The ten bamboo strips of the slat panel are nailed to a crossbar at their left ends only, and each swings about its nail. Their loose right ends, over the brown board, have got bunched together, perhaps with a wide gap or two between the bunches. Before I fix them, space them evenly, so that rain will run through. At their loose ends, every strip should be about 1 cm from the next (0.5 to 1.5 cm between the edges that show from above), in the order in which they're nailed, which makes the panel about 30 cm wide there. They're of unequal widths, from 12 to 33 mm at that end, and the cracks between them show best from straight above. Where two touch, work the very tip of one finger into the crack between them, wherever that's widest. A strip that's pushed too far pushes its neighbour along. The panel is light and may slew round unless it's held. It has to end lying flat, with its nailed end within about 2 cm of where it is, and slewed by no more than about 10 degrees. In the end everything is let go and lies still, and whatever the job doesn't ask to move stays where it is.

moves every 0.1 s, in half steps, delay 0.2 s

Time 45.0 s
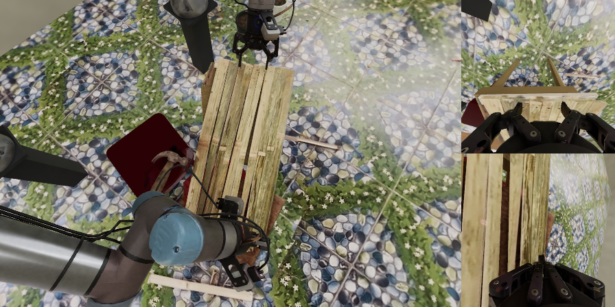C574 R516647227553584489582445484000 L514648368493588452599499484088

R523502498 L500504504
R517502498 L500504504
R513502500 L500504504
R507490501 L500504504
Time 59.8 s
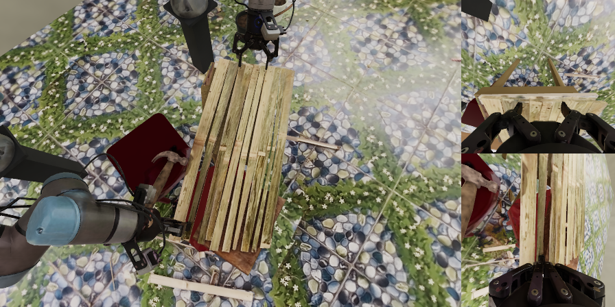C574 R465646235553584490583446483000 L514648368493588452599499484088

R537488493 L500504504
R535494494 L500504504
R535494494 L500504504
R533494495 L499504503
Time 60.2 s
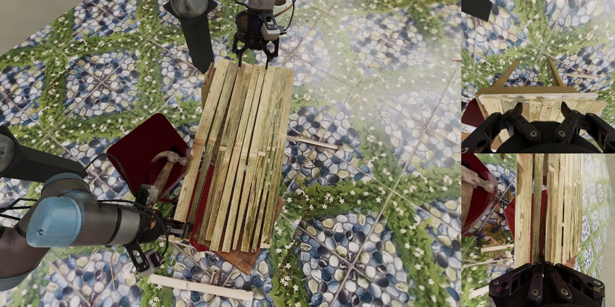C574 R467645234553584490583446483000 L514648368493588452599499484088

R530496497 L499504503
R527496496 L499504503
R525496497 L500504504
R522496496 L500504504
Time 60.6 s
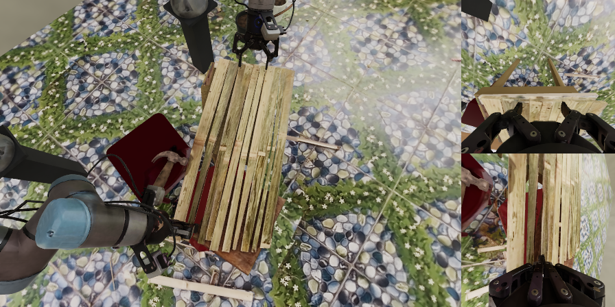C574 R471645234553584490583446483000 L514648368493588452599499484088

R521494497 L500504504
R519494498 L500504504
R519494498 L499504503
R517494498 L499504503
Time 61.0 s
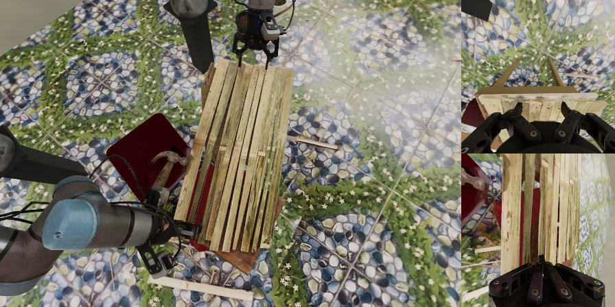C574 R473645233553584490583446483000 L514648368493588452599499484088

R514494497 L499504503
R511498499 L500504504
R508500498 L500504504
R506500499 L500504504
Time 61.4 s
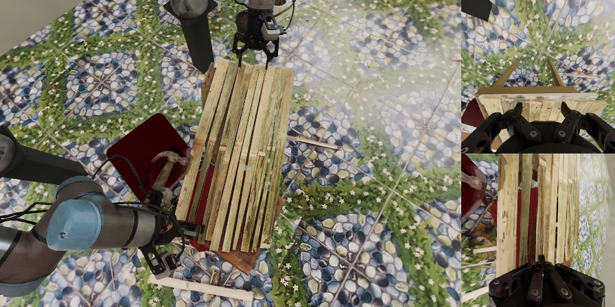C574 R475645233553584490583446483000 L514648368493588452599499484088

R504502498 L500504504
R504500498 L499504503
R504500498 L499504503
R504500498 L499504503
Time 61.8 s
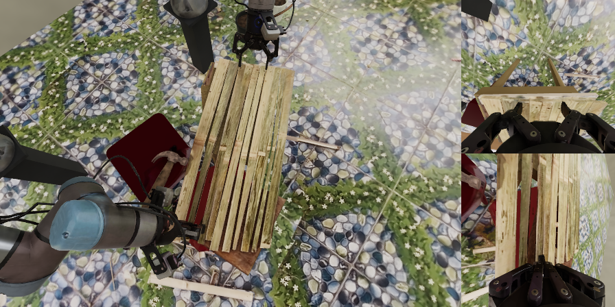C574 R475646233553584490583446483000 L514648368493588452599499484088

R504502498 L500504504
R504502498 L500504504
R504502498 L500504504
R502504499 L500504504
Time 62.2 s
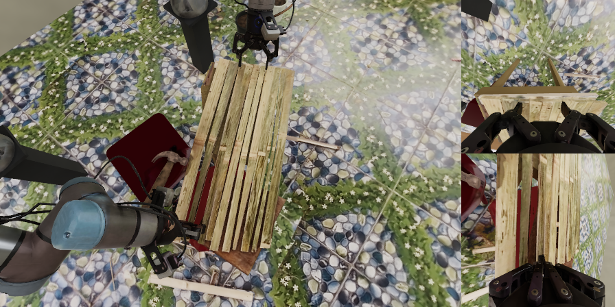C574 R475647233553584490583446483000 L514648368493588452599499484088

R502504499 L499504503
L499504503
L499504503
L500504504
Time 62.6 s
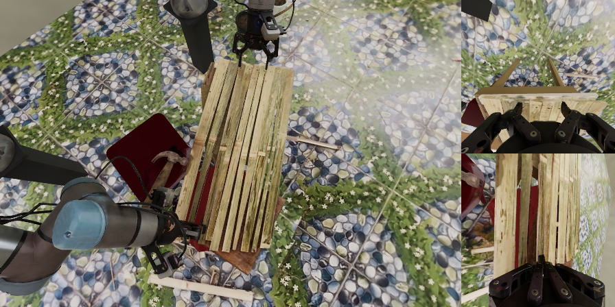C574 R476647233553584489582446484000 L514648368493588452599499484088

L500504504
L500504504
L500504504
L499504503
L499504503
L499504503
L500504504
L500504504
L500504504
L500504504
R487504502 L499504503
R475504503 L499504503
R467504505 L499504503
R470504506 L500504504
R477504502 L500504504
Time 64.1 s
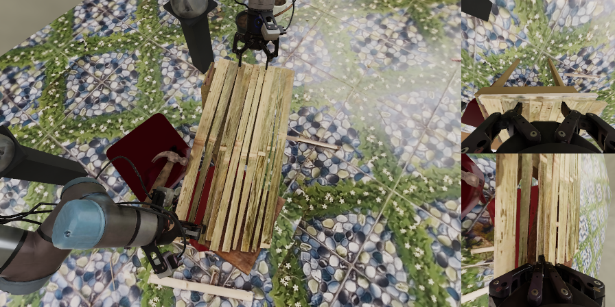C574 R475647233554584489582445484000 L514648368493588452599500484088

R485492501 L500504504
R489480501 L500504504
R493478499 L499504503
R508480498 L499504503
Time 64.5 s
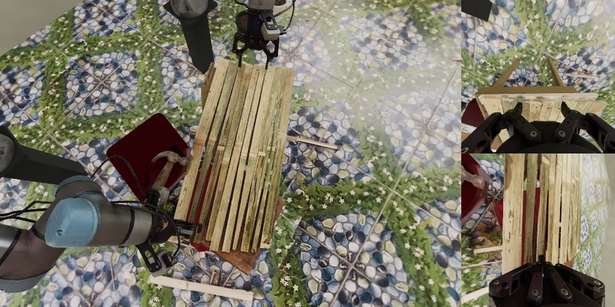C574 R473647234554584489582445484000 L514648368493588452599499484088

R524482495 L499504503
R537484493 L500504504
R546488493 L500504504
R548496494 L500504504
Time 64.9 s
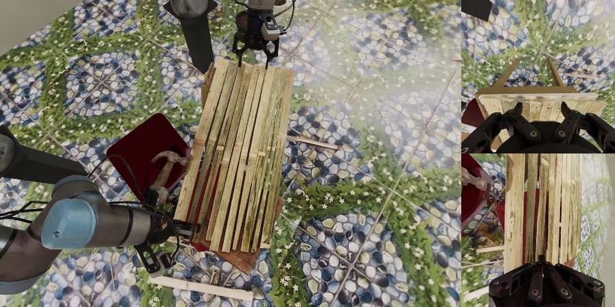C574 R472646233553584490583446483000 L514648368493588452599499484088

R552496493 L500504504
R541496493 L499504503
R530500497 L499504503
R519504498 L499504503
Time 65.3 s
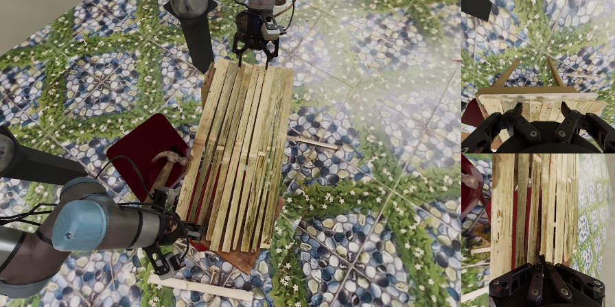C574 R478645233553584490583446483000 L514648368493588452599499484088

R511510499 L500504504
R506514499 L500504504
R504508498 L500504504
R502504499 L500504504
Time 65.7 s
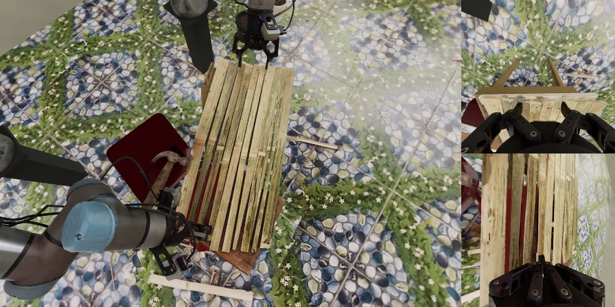C574 R480646232553584490583446483000 L514648368493588452599499484088

R492504502 L499504503
R483504502 L499504503
R481504502 L499504503
R481504502 L500504504
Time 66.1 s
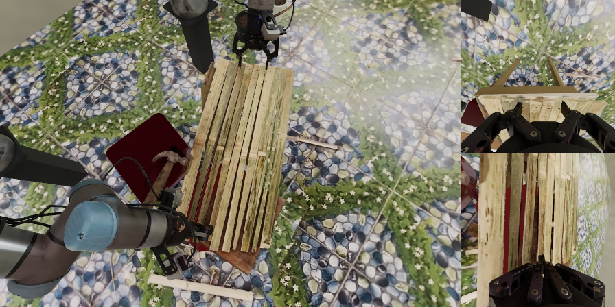C574 R481647232554584489582445484000 L514648368493588452599499484088

R487492502 L500504504
R491480500 L500504504
R494480501 L500504504
R503472492502500504500 L499504503
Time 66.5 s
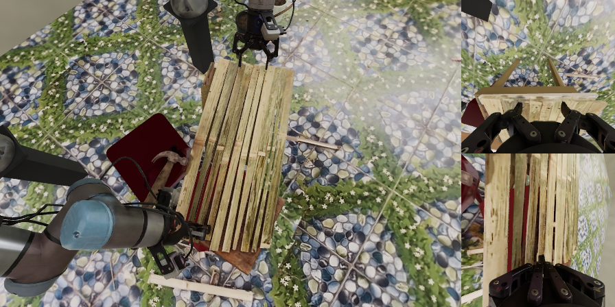C574 R479647233554584489582445484000 L514648368493588452599499484088

R513464485501500506500 L499504503
R521460479501500511500 L499504503
R525456474502500513500 L500504504
R526456472503500514500 L500504504
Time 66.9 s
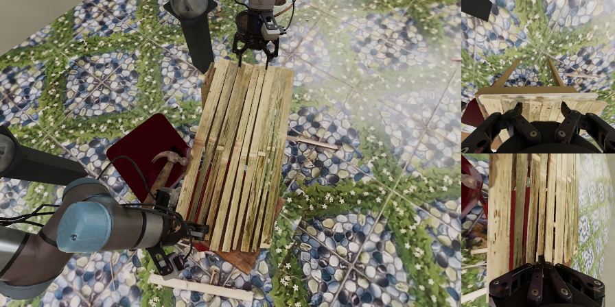C574 R478645233551585490583448483000 L514648368493588452599499484088

R524462477502500513500 L500504504
R524460477502500513500 L500504504
R526460476502500513500 L499504503
R528460475501500515500 L499504503
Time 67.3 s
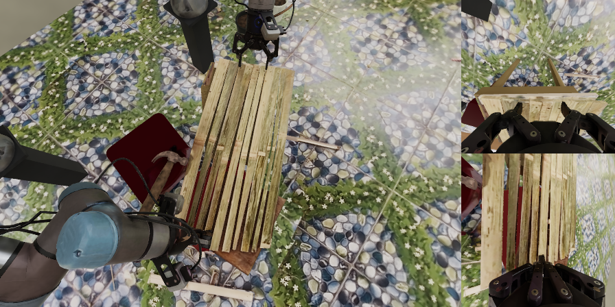C574 R481642229546588491586453482000 L514648368493588452599499484088

R527460473501500515500 L499504503
R527462473502500517500 L500504504
R523468478503500514500 L500504504
R523466480503500514500 L500504504
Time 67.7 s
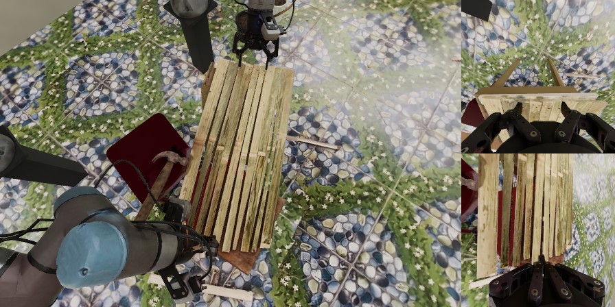C574 R484638226541591492589458482000 L514648368493588452599499484088

R525466479503498514500 L500504504
R526464476503498514500 L499504503
R528464475503498516500 L499504503
R527462473503500516500 L499504503
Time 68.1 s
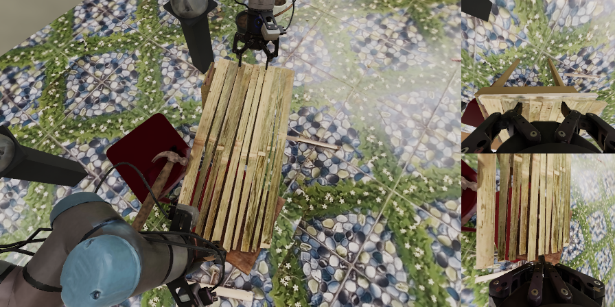C574 R487635224535594493592465482000 L514648368493588452599499484088

R523468478503500514500 L500504504
R523466478503500514500 L500504504
R523466478503500514500 L500504504
R524464477501500515500 L500504504
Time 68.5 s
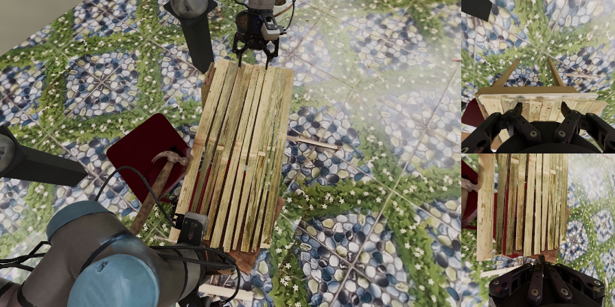C574 R489631221528596495594471481000 L514648368493588452599499484088

R526464476501500515500 L499504503
R528462475502500517500 L499504503
R523468480503500514500 L499504503
R517474485503500510500 L500504504
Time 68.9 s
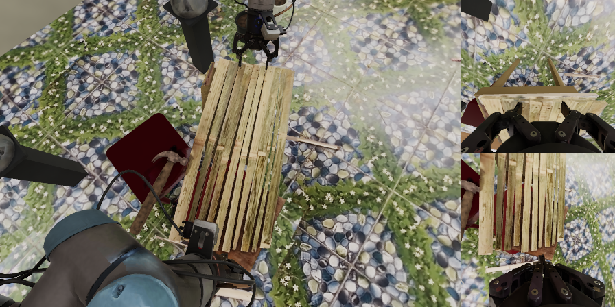C574 R492628218522597496596477481000 L514648368493588452599499484088

R511482490 L500504504
R506488495 L500504504
R504490498 L500504504
R502492499 L499504503
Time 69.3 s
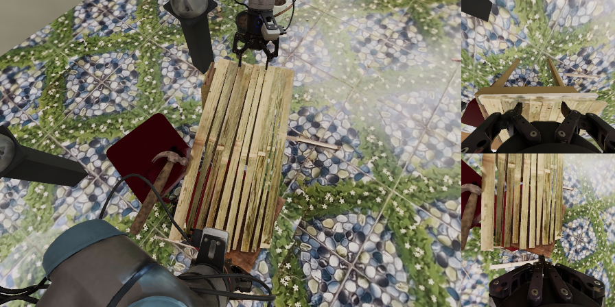C574 R494625216517598497597482481000 L514648368493588452599499484088

R502492499 L499504503
R502494499 L499504503
L500504504
L500504504
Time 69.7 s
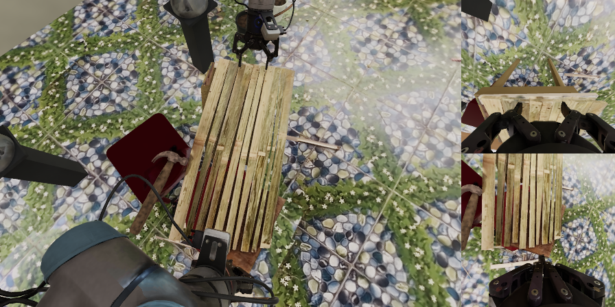C574 R495624216517599497597483481000 L514648368493588452599499484088

L500504504
L500504504
L499504503
L499504503
R502510508497500495500 L499504503
R504520513497500490500 L500504504
R505528520497500484500 L500504504
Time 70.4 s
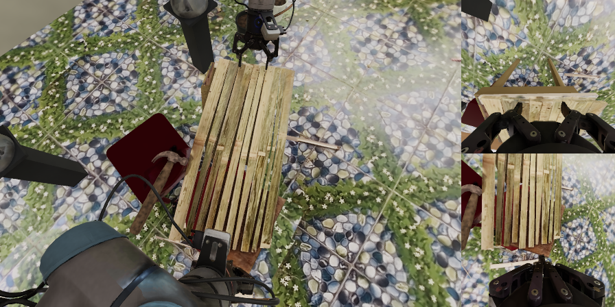C574 R495624216517598497597483481000 L514648368493588452599499484088

R508532525495500480500 L500504504
R507528523496500482500 L500504504
R507530523496500482500 L499504503
R509530522498500481500 L499504503
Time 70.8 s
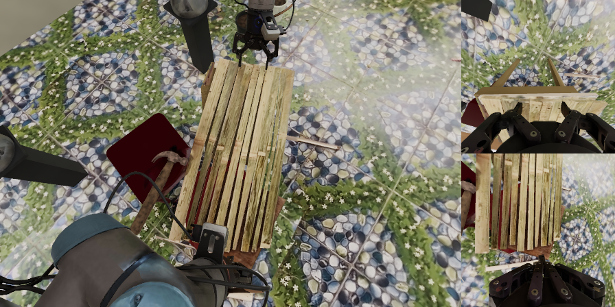C574 R495628218522597495595477481000 L514648368493588452599499484088

R510532524498500481500 L499504503
R510534526497500479500 L500504504
R509528522498500481500 L500504504
R509530522498500481500 L500504504
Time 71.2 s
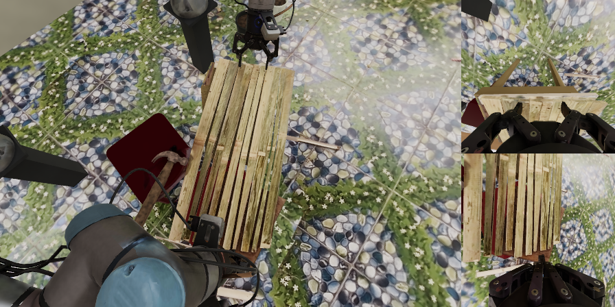C574 R496632220530595494593470482000 L514648368493588452599499484088

R509530522498500481500 L500504504
R507530523496500482500 L499504503
R507530523496500482500 L499504503
R507528523497500484500 L499504503
